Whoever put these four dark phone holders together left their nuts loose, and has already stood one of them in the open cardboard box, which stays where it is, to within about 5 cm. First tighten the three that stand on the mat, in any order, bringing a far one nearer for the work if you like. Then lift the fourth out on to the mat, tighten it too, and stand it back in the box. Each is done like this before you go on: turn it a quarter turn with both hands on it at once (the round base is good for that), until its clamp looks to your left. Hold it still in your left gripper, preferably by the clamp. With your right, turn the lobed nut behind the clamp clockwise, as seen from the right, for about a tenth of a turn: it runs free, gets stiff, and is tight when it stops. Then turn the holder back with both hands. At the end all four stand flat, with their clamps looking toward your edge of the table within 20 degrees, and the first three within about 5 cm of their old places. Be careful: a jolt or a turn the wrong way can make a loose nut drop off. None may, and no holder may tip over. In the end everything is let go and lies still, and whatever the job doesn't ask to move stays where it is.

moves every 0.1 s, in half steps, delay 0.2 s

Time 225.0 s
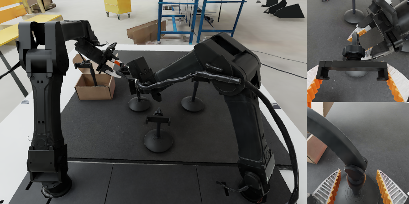C540 R483606411479552583597498526051 L466589410581559495494500400073

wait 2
R496504499
R494504500
R494504498498498499471
R497504497498498499471
R498506495498498499473
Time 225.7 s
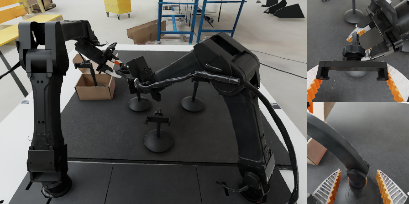C540 R482605412479551583597498526044 L466589410581559495494500400073

R498506493498498499487 L501500496
R502498494496500499493 L501490496
R504488495497500497494 L500480494496500499490
R502476494497500497494 L501468498
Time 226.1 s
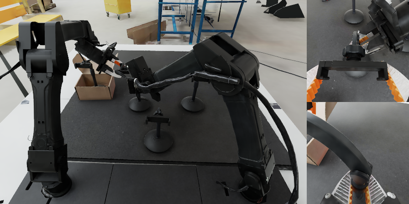C540 R481605412478551583597499526016 L466589410581559495494500400073

R501464496499498497494 L500458500498498499490
R499460496501492498504 L502454501503492499490
R498456495503486497500 L501454503507486498490
R496458494503476497500 L504456501508476496490
